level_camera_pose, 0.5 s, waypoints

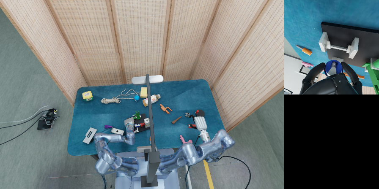R 370 1212 523, -73 60 32, -5 -52 85, 48, tips -35 95 119, -52 131 136, -52 87 95, -55 85 65, -70 83 53. L -72 1341 529, 67 74 -3, -25 27 93, 33, tips 21 100 116, 45 123 139, 38 76 82, 48 74 63, 62 70 51. Camera 1406, -1 84 54, 100 1 0
R593803381427560532495448585048t500500500i500500500m500500500r500500500l500500500 L482835382567574497475527593033t500500500i500500500m500500500r500500500l500500500

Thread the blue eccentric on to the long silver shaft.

R593803381427560532495448585054i500499500 L484835383567574496475527593000t500500501
